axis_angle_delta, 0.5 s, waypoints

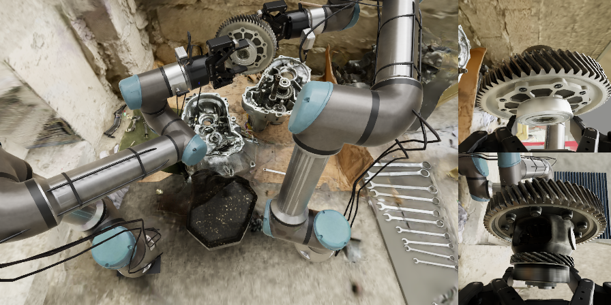R 500 -112 528, -15 99 0, -1 0 100, 75. L 398 -94 532, 34 -94 0, -1 0 100, 74. Camera -135 -19 986, 48 -2 -88, -7 -100 -2

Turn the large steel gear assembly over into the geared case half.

right position: 0.7 -0.5 2.4; rotation: -0.11 -0.99 0.07 27.8; gripper: 3.4
left position: 1.5 -0.8 -2.2; rotation: -0.11 -0.99 0.09 28.2; gripper: 3.4
